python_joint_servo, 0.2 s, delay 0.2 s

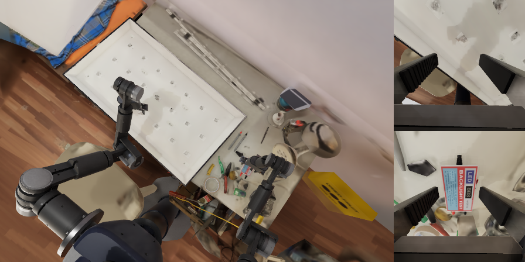R joints -42 92 81 -59 6 110 3, 581 -228 28, -7 1 -100, 10 -100 -1, 75. L joints -129 -106 88 -102 23 146 -31, 443 411 140, -10 0 -100, 65 -76 -7, 74. Camera 382 -30 1317, 14 11 -98, 60 -80 0
right.servo_j([-0.734, 1.607, 1.417, -1.024, 0.110, 1.924, 0.059])
right.gripper.move(0.075)
left.servo_j([-2.246, -1.844, 1.541, -1.788, 0.398, 2.541, -0.548])
left.gripper.move(0.074)

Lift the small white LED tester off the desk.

right.servo_j([-0.747, 1.607, 1.410, -1.021, 0.107, 1.907, 0.063])
right.gripper.move(0.035)
left.servo_j([-2.242, -1.831, 1.555, -1.792, 0.367, 2.548, -0.574])
